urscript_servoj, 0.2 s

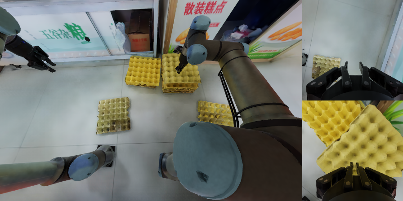R joints 83 -69 82 -103 -90 126, 643 -247 214, 0 0 -100, 74 -67 0, 14. L joints 104 -77 72 -85 -91 85, 539 569 352, 0 -1 -100, 95 33 0, 44. Camera 206 -63 759, 33 4 -94, 5 -100 -2
servoj([1.4523, -1.2072, 1.4287, -1.7952, -1.5714, 2.1961]) # right
rq_move(215) # right
servoj([1.8080, -1.3395, 1.2525, -1.4855, -1.5804, 1.4847]) # left
rq_move(128) # left

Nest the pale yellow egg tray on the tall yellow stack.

servoj([1.4522, -1.2001, 1.4532, -1.8250, -1.5719, 2.1964]) # right
rq_move(129) # left
